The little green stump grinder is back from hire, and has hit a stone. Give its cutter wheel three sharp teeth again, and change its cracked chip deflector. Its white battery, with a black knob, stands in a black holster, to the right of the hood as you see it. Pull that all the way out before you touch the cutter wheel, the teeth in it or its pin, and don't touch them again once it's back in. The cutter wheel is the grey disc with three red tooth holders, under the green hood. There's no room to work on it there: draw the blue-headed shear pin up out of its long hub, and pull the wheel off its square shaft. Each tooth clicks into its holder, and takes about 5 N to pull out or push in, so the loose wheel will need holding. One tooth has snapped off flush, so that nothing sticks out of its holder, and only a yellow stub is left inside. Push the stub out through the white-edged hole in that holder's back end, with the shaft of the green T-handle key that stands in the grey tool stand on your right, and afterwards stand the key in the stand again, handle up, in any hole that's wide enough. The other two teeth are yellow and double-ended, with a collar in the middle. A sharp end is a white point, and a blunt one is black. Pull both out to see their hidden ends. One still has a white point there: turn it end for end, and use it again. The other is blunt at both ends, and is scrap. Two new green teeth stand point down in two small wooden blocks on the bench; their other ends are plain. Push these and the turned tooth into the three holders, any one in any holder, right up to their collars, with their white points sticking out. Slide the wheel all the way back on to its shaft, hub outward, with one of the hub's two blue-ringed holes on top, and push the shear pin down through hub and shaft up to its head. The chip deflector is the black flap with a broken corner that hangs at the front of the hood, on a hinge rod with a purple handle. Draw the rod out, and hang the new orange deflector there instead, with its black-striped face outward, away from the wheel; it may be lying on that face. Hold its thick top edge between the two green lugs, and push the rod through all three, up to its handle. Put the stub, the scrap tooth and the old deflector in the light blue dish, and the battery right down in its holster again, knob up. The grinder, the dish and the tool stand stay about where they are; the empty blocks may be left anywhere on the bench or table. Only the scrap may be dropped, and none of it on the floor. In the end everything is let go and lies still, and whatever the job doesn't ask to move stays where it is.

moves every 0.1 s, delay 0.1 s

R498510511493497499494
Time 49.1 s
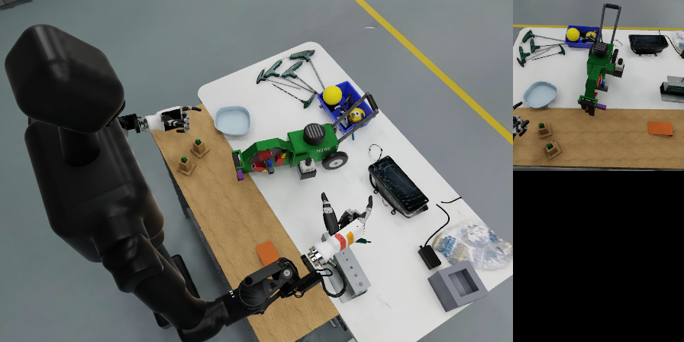C560 R556728361503452588599491492096e464748288 L443777461585454476543536583100e343741429

R495521521485494498493
R497516516489496498500
R497515516489496498494
R496522522485494498494
R497515516489495499500
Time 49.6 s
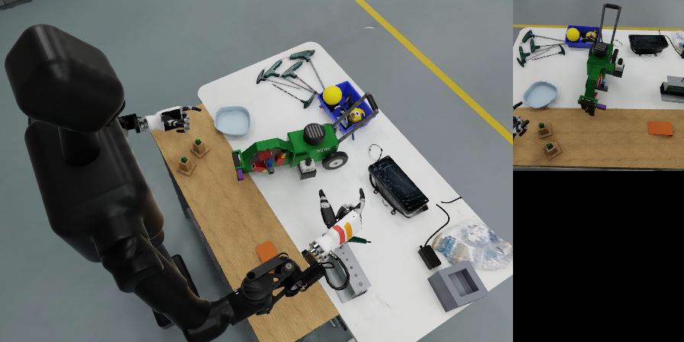C560 R554737369495471596599487501087e467746288 L443777461585454476543536583100e343741429

R497514516489496498493
R495521522485494497493
R496515517490496498500
R497515516489496499494
R496522522485494498493
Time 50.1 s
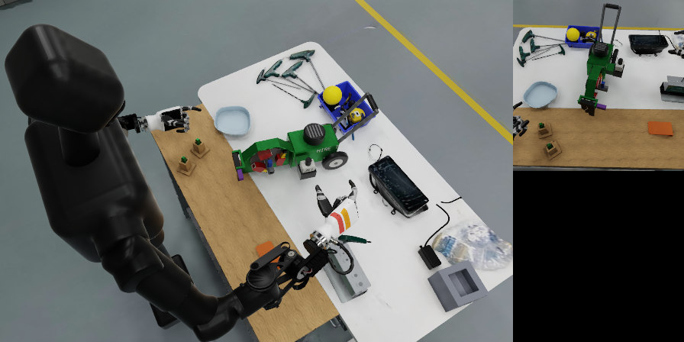C560 R551747379486495599598486513075e473743290 L443777461585454476543536583100e343741429

R497514517489495498500
R497514516489496498494
R496521521485494498494
R496514517490495499500
R497514518489496498494
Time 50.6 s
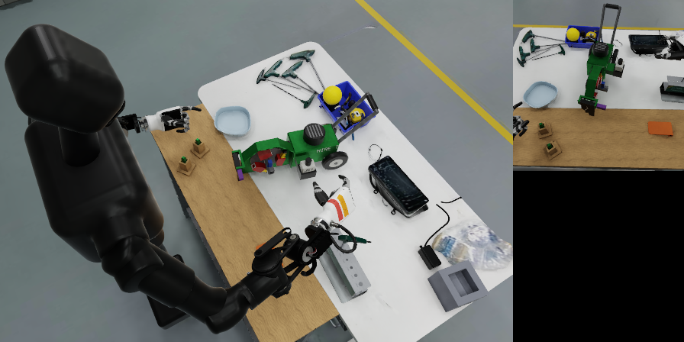C560 R550755388477516596596487525065e479739295 L443777461585454476543536583100e343741429

R496522522484495497493
R495513519490495498500
R496513518490495498494
R496523522485494498494
R496514519490495499500
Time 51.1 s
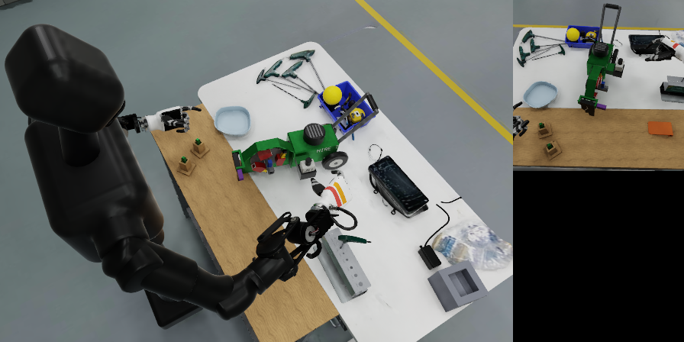C560 R548766397470540587593491536052e484736302 L443777461585454476543536583100e343741429

R496511517491496499494
R497517516488496498494
R495515519489495498500
R498507511494497499500
R498506509495498499493
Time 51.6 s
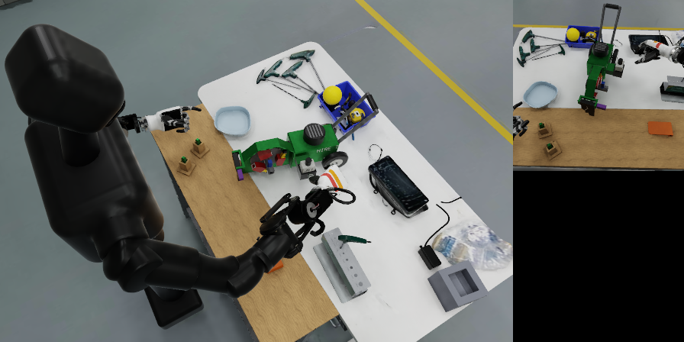C560 R546772404466553578590495543045e488732311 L443777461585454476543536583100e343741429

R498509508494498499493
R497508510494498499500
R498506508495498499500
R498505507496498499500
R498505506496498500500
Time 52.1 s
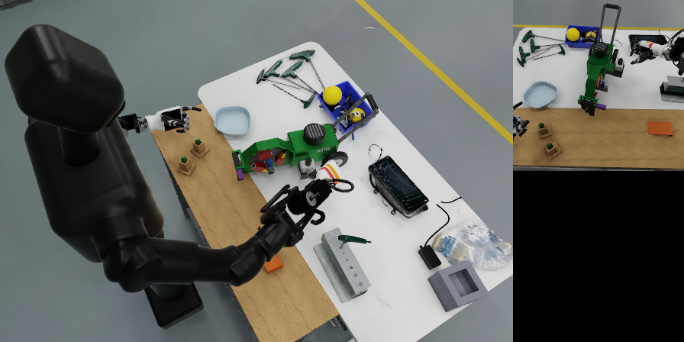C560 R545776408465560571589497546038e489730317 L443777461585454476543536583100e343741429

R498505506496498500500
R499505506496498499500
R499504504
R499501502
hold
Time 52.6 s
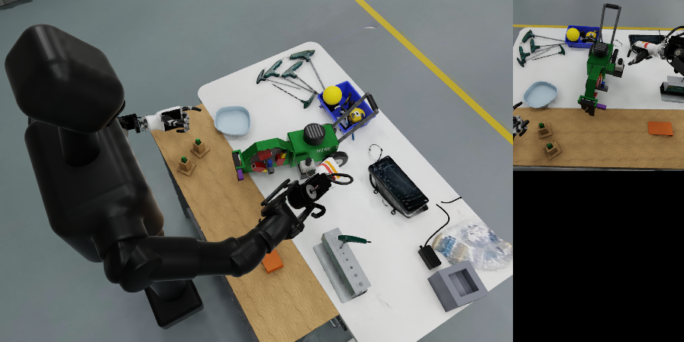C560 R545778410463564567587499549038e489728322 L443777461585454476543536583100e343741429

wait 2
R495502506
R492504510
R493503509
R495502507
R497503507
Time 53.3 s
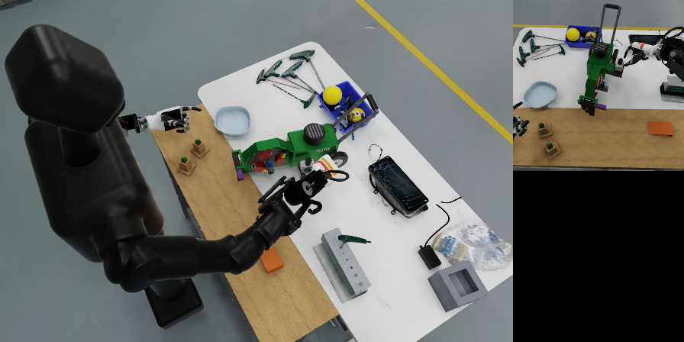C560 R542779413463564567587499549038e488729323 L443777461585454476543536583100e343741429

R496502508
R498501504
R498501504
R498502505
R497502507e502495504
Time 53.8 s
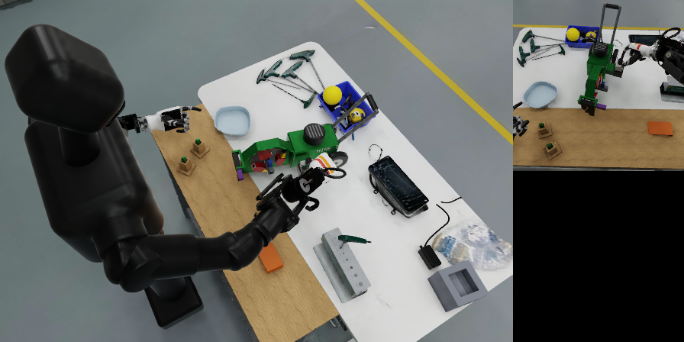C560 R541780417463564567587499549038e488729326 L443777461585454476543536583100e343741429

R497502506e503495503
R500501501
hold
R502499499500501500465
R501499500500500500465
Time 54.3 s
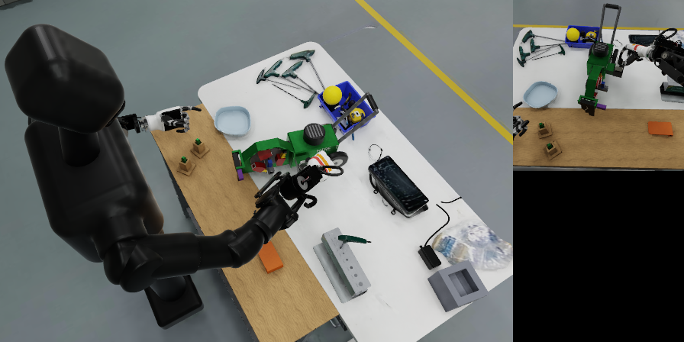C560 R540780418463565567587499549028e488728327 L443777461585454476543536583100e343741429

R500500500500500500488
R500500500500500500488
R500500500500500500488
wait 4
R500488500
R500476500
R501470500
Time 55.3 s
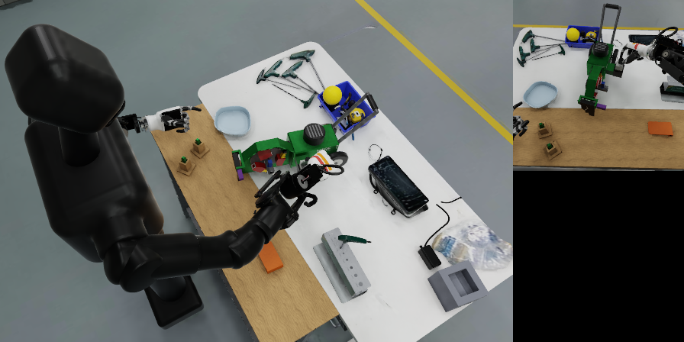C560 R540778418463565567587500549018e489727325 L443777461585454476543536583100e343741429

R501469500
R505473487501503500490
R508478475501505500490
R507488475500504500490
R505506478500503500490
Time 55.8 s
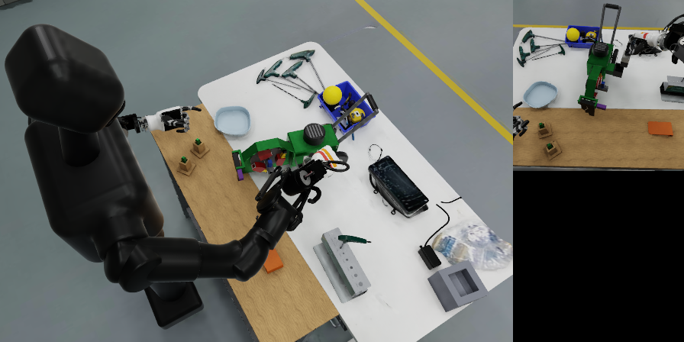C560 R541765412466564568589499545018e491726318 L443777461585454476543536583100e343741429

R505521477500504500490
R507528473499505500490
R505530478499504500490e495508485
R503533483
R503536484499502500490
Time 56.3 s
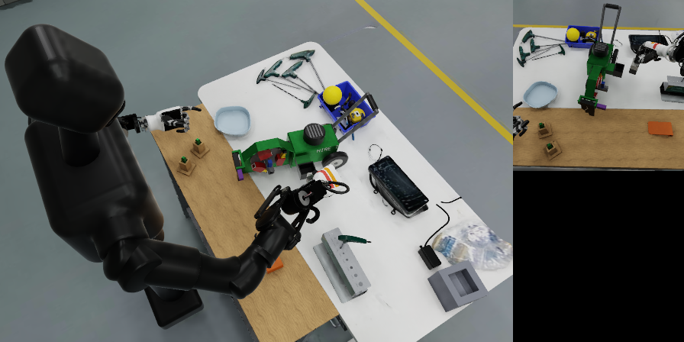C560 R544775402470564570592499540018e489730310 L443777461585454476543536583100e343741429

R503523489
R501523491500502501490
R502529491
R502539485499503501490
R501524491
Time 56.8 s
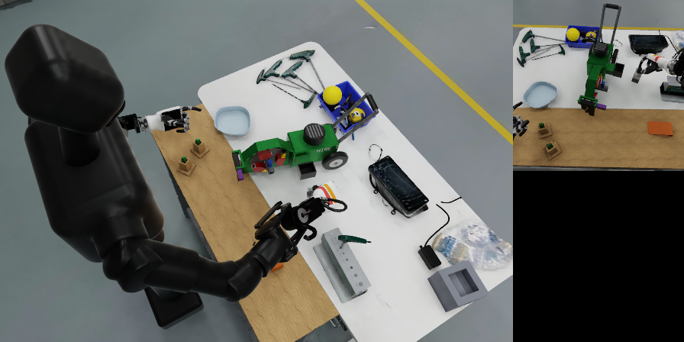C560 R546789396472564571593499537018e487734309 L443777461585454476543536583100e343741429

R499517496
R500517499
R500520498
R500518499
R500511500
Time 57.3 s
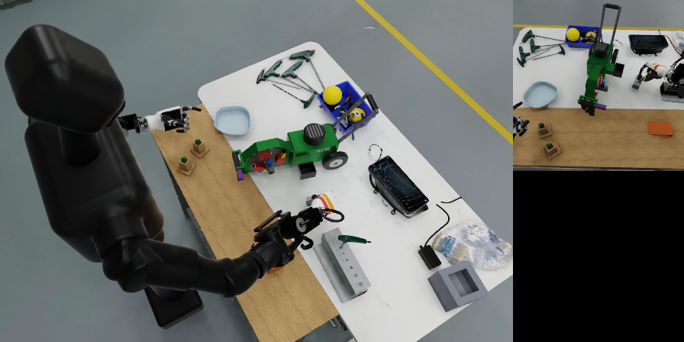C560 R546799394473564572593499536018e485736311 L443777461585454476543536583100e343741429

R500506501
R500502501
hold
R501500501500500500522
R501500501500500500522
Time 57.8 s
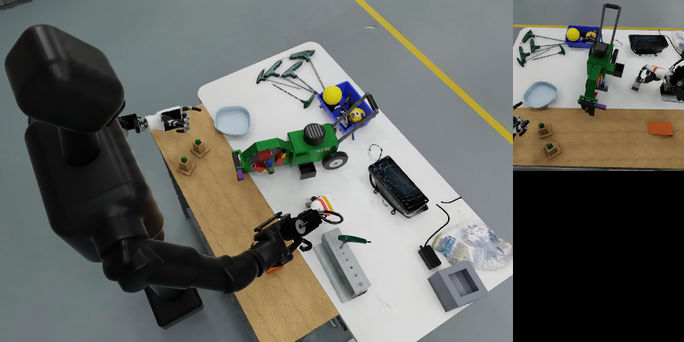C560 R546801394473564571593500536018e484736313 L443777461585454476543536583100e343741429

R500500500500500500514
R500501500500500500505
hold
hold
hold
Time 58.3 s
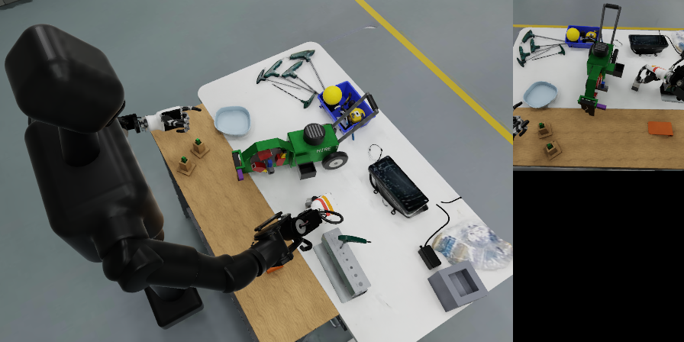C560 R546801394473564572593500536028e485736313 L443777461585454476543536583100e343741429

R501491496
R503482492
R505477489
R504478489
R502487493
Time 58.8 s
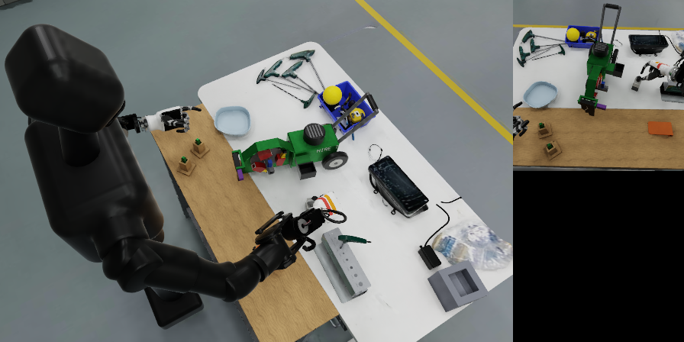C560 R547794391473565571593499536028e486735308 L443777461585454476543536583100e343741429

R501496497
hold
hold
hold
R490497488498500500522
R481493477496499500522
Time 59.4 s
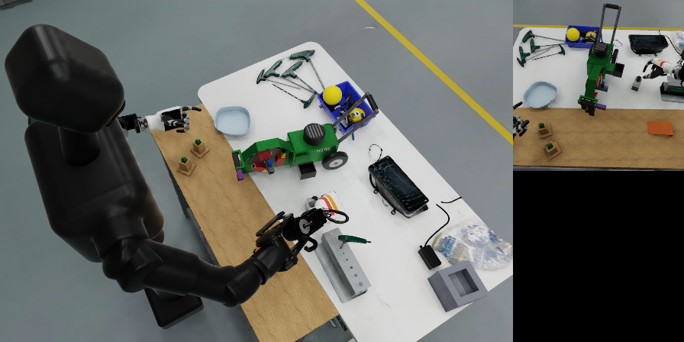C560 R546792390473565571593499536033e486734304 L443777461585454476543536583100e343741429

R478492472495498500513
R478494471495498499518
R478497471495498499517
R478499471495499499509
R479502470495499498500
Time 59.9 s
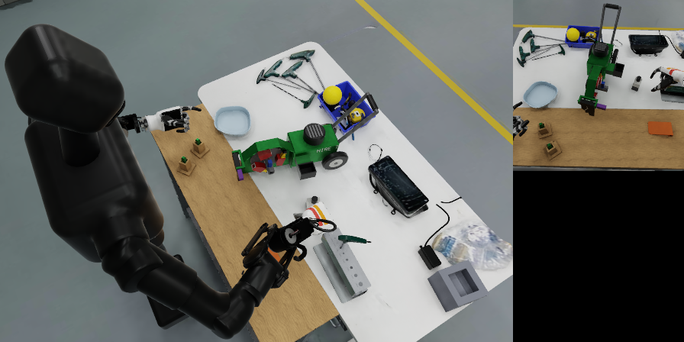C560 R536789376472571565592501539060e482733288 L443777461585454476543536583100e343741429

R479505469495499498500
R480507469494499498500
R481511470494499498509
R482515470494499498509
R482517470494499498506
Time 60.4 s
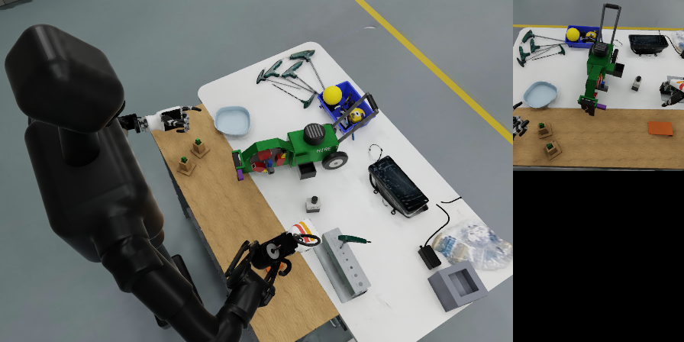C560 R525793360474579556592501540066e476730274 L443777461585454476543536583100e343741429

R483519472495499497500
R484521473495499497500
R484521475495499498500
R489514484497500499500e489503493
R491512488498500499500e489504495
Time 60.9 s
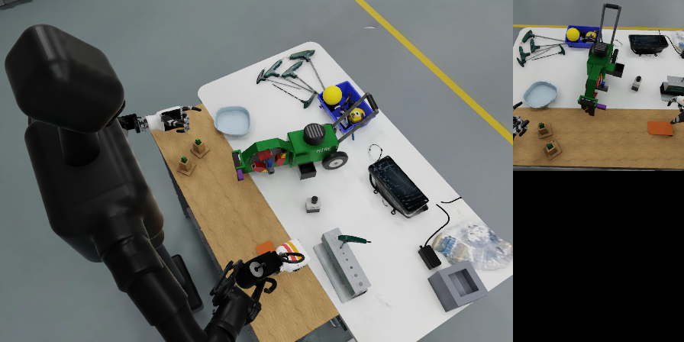C560 R519801349478584550591500541067e471729268 L443777461585454476543536583100e343741429

R492511489498499499500
R492510489498499499500
R494509490498500499500
R495508491
R496507493498500500500
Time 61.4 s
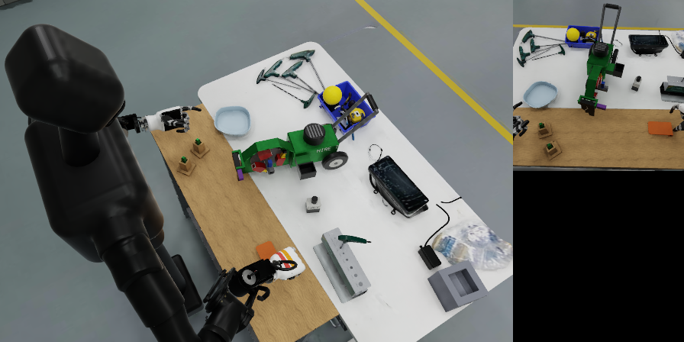C560 R516805343479586547591499542067e467729266 L443777461585454476543536583100e343741429

R497506493
R497506494498500499500
R497506493
R496505494
R498504496e494504499
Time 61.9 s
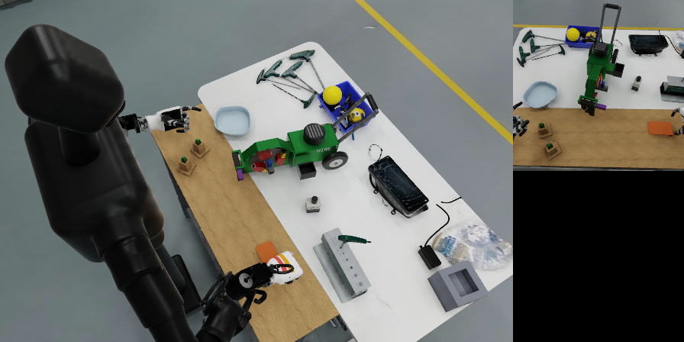C560 R514807341480587545591499542067e466729265 L443777461585454476543536583100e343741429

R499502498e495504500
hold
hold
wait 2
R497505503
R495510505
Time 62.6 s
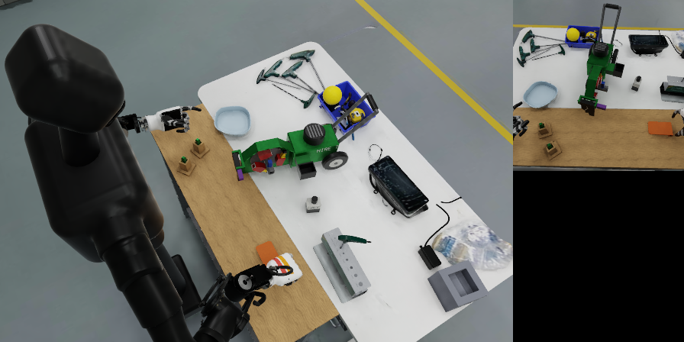C560 R514808340480587545591499542067e465730265 L443777461585454476543536583100e343741429

R495509504
R498508502
R500508500
R499508501
R500507501
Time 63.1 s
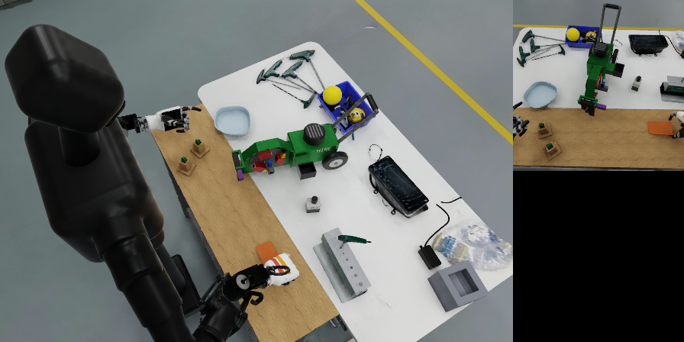C560 R512813341480587545591500542067e464733266 L443777461585454476543536583100e343741429

R500507502
R500508501e495507504
R500506501e495507504
R499504500
hold
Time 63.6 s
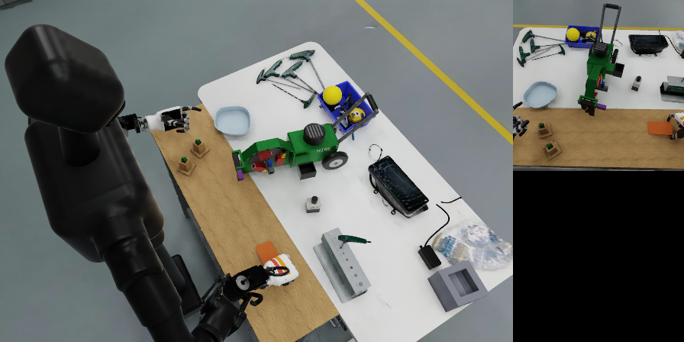C560 R512816342480587545591499542067e462736268 L443777461585454476543536583100e343741429

R500501499500500500460
R501501499499500500460
R501500499499500500460
R501500499500500500460
R500500500500500500460
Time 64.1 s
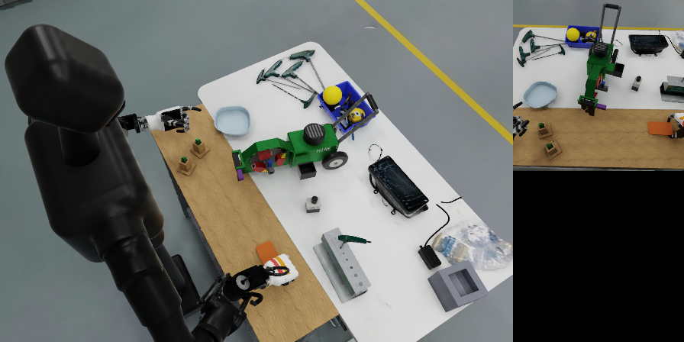C560 R512816342480587545591500542055e462736268 L443777461585454476543536583100e344741429

hold
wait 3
R500488500 L506496495508502500492
R500476500 L511492491516504500492
R499468508502501502490 L514488489518505499492
R496468515503502505490 L514488490518505500500
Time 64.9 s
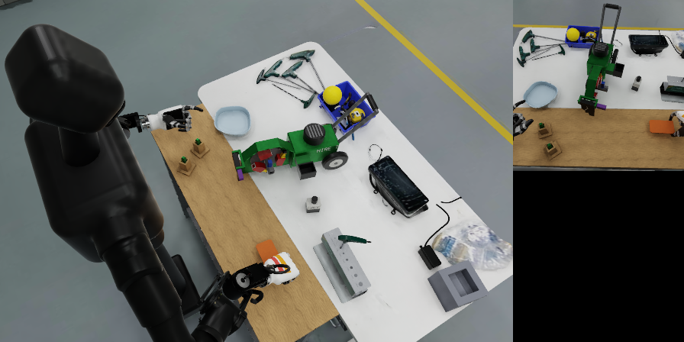C560 R512809342478587545591502541055e463734267 L446775458584459464547521586091e345742429

R499479512503501503490 L509492494511504500500e504505494
R499483517504502505490 L507493495509503499500e504506492
R494482525505505509490e499512511 L509495491510503500500
R495477531507504509490e499516514 L510493492511503500500
R494478532508504510490 L510492493512503499492
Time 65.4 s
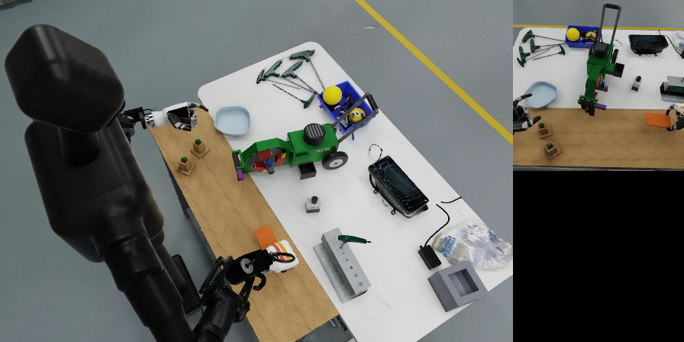C560 R510800351471581551593510536054e465734268 L451772454582468452552505585089e346743429

R495477531507505510490 L510492493513504500492
R495477531507505509490 L509492493512504500500
R495478530509503509490 L509492493512504500500e504503499
R497486519507501505490 L506495495507502500500e503504495
R501495506e493509507 L503497499
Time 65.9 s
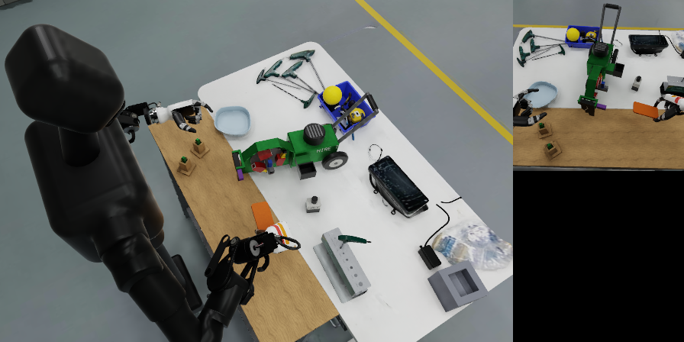C560 R506790364462568563592523531054e466740276 L455769451578480441557487581082e347743431

Re493508505
hold
hold
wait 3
R498492511504500504490 L504493496506502500483
R498491512502502505490 L504493496506502500483
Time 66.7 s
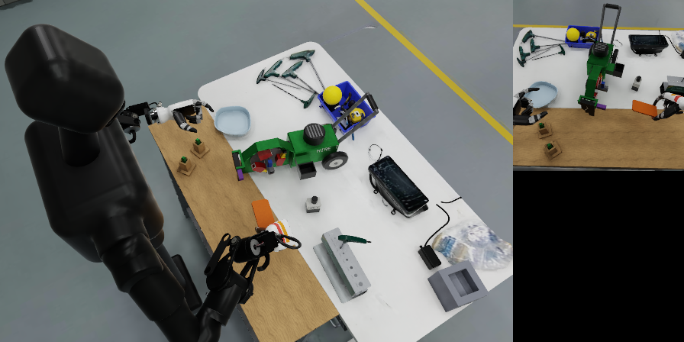C560 R506789366461566564592523532054e467739277 L456768451578481441558485580076e348744430

R498486518502504506490e579419499 L506489496508502499494
R499485517500505506490e576419506 L507490495510502500500
R504479518500507507490e559433517 L509486492512504500500
R507475521502507507490e536456521 L510486491513504500500
R502477524504504506490 L509486493512504499500
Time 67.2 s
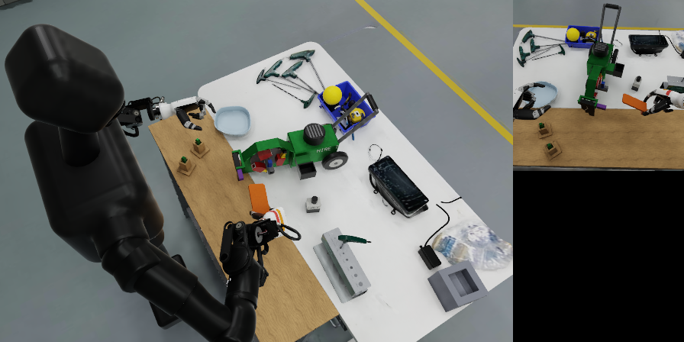C560 R502783376457555572589536527054e488719280 L459763448575492435561472574063e348743433

R497480526505504508490 L509487493512504500492
R494480529505505510490e513487520 L510487493513504500492
R495480527505504508490e512487519 L509487493511503499500
R496479527505503508490 L509488493512503500500
R494480528505504510490 L509488491513504500500
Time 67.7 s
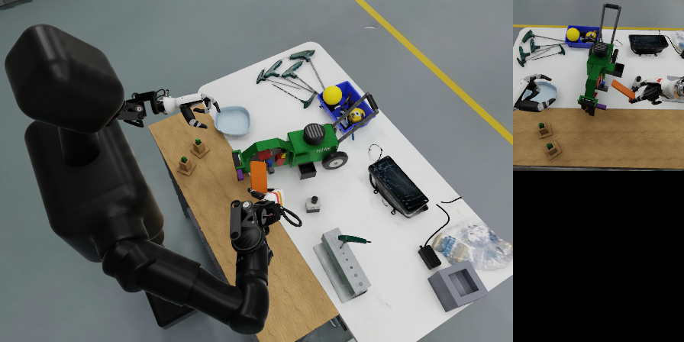C560 R500772389455541580584549523054e495712290 L464757444571506430565457563056e349742437

R494481527505504509490 L508488492512504499500
R495480526505504508490 L509489493512504500492
R494479528505505509490e506492519 L510489492513504500492
R494481526505504509490 L509489492512504499500
R494481527505504509490 L509490492512504500500
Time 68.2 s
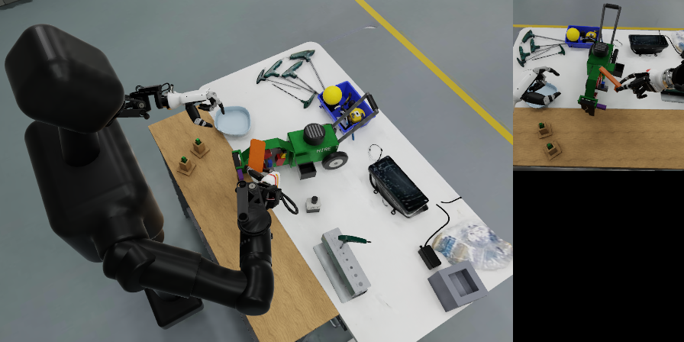C560 R497763403456525586576561521054e497710298 L468752440566522429569445547048e351740442

R494479529506505510490 L510490492513504500500
R493480527505504509490e504490519 L509490493512503499500
R496490514502502504490e505484511 L510489492514504499491
R501496504 L512489489516505500491
L514487488518506500500
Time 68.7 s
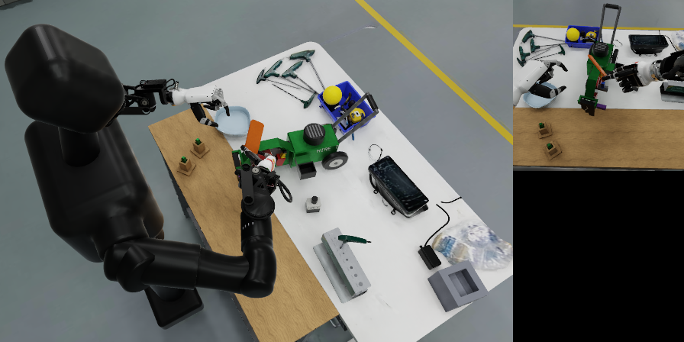C560 R494755413459514590569570520054e499708306 L473748436562539432571436528040e355739447

L514488488518506499500
Re503485502 L514488489519505499492
Re503481503 L514490489519505500492
R503499500 L514489489518506499500
L514490489518506499500
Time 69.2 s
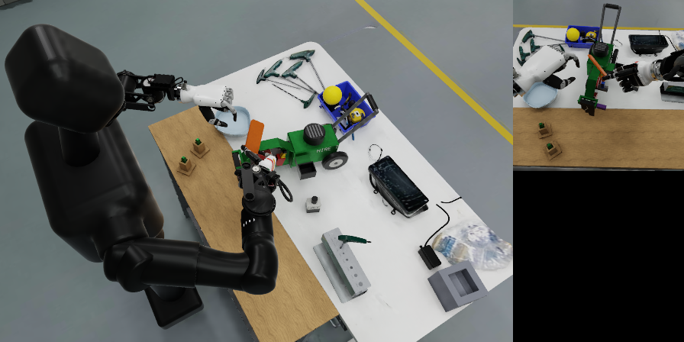C560 R494755413459514590569569520054e500704306 L480745430555561443573432499030e363737454

L514491489518505499500
Re502482503 L514491489518505499500e523484520
Re502480504 L509493493511504499500e515483518
R503499499 L509492498511503498500
L509497495512503499500
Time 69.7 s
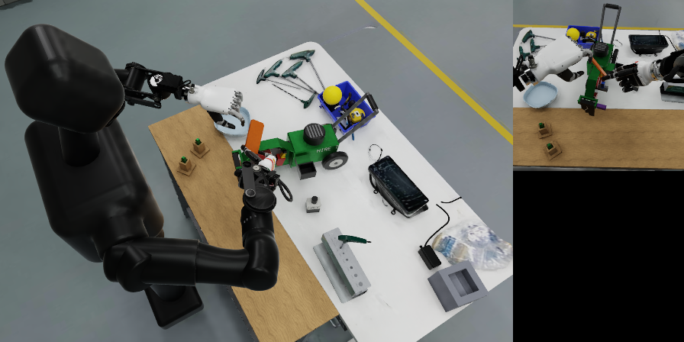C560 R494755413459514590569569520054e500700307 L485742426551574457572435475030e372732461

L509497494511503499500e516484513
Re501487503 L506496495506502499500e511482513
Re501485504 L505493501506501499500
L505497498506502500500
L505499496507502500500
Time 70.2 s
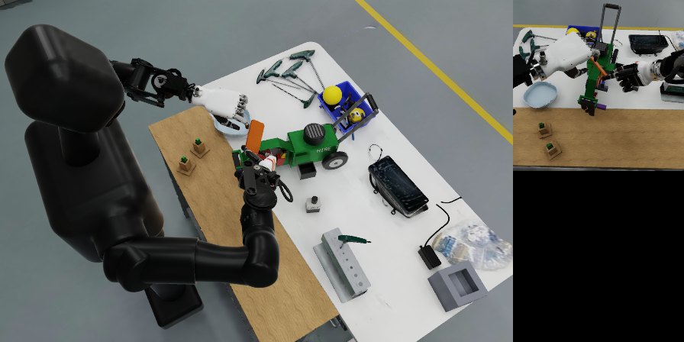C560 R495755413459514590569569520054e500697308 L489742423550580467571440462030e379726466

L505499495507502500500e512484509
L505498495506502499500e512480511
L506492500506501498500
Re500491503 L503496500503501499500
Re500492503
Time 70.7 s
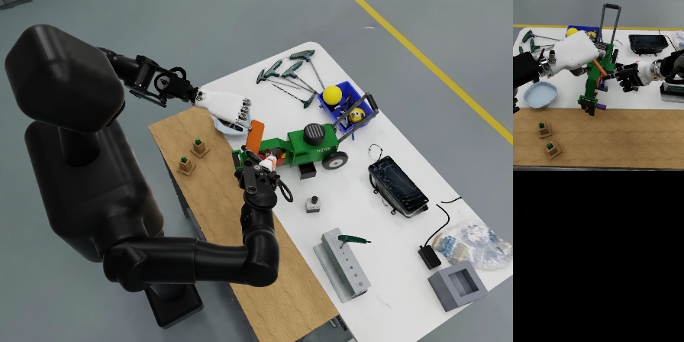C560 R494755413460514590569569520054e500696308 L491741422549583473569444455030e383721469

hold
hold
hold
hold
hold
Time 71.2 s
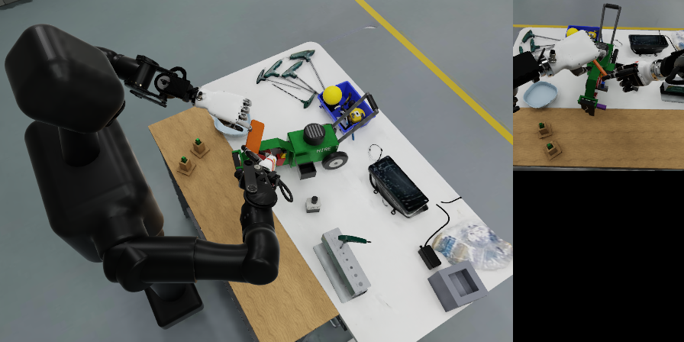C560 R495755413460514590569569520054e500695309 L491741421549583473569444455030e383721469

hold
hold
hold
L504504501
L507507502
L508508501
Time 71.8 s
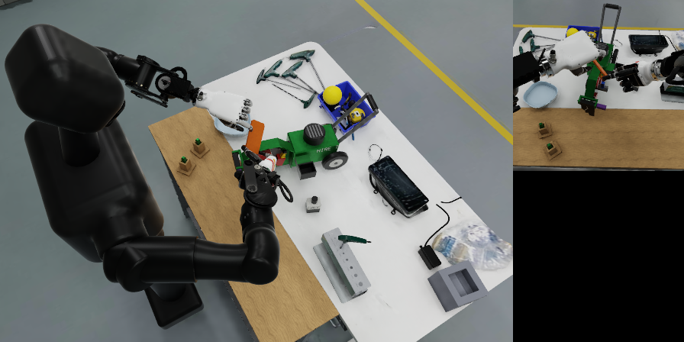C560 R495755413460514590569569520054e500694309 L492743422549583473569444455030e384721469

L505504499e508488505
L503503499500501501500e508484507
L506497505
L506501503
L504504500
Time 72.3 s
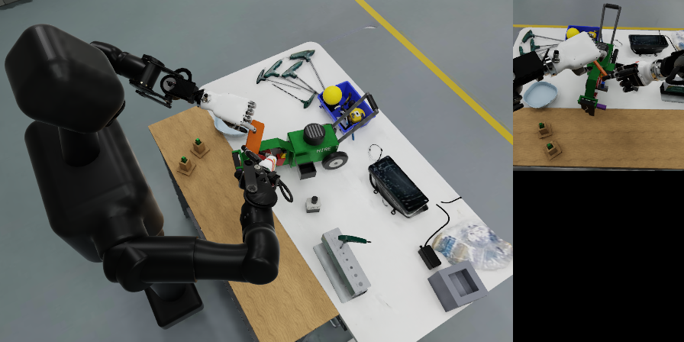C560 R495755413460514590569569520054e500694309 L494745423548583473569445454030e387718470

L504504499e507492503
L504504499e507489504
L505496504
L502497502
L500500500499500500473
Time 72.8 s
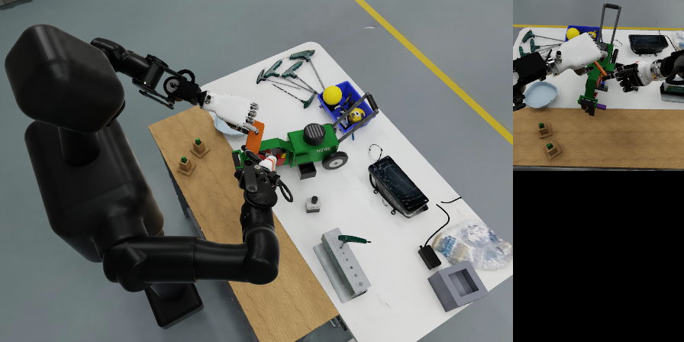C560 R495755413460514590569569520054e500694309 L496747423548583473569445454030e389716470

L500500500499500501473
hold
hold
hold
hold
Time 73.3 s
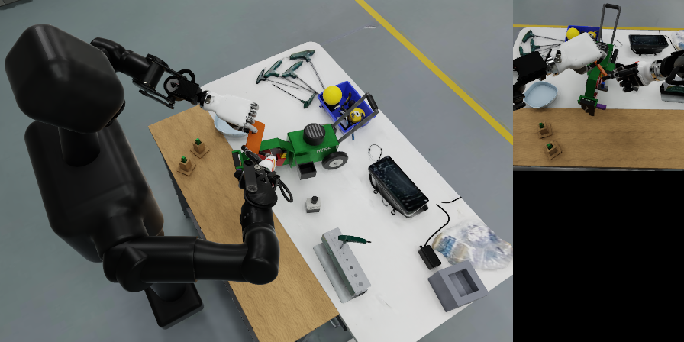C560 R495755413460514590569569520054e500694309 L495747423548583472570445454004e389716471

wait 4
R500500500500500500523
R500500500500500500523
R500500500500500500517
R500500500500500500505
hold
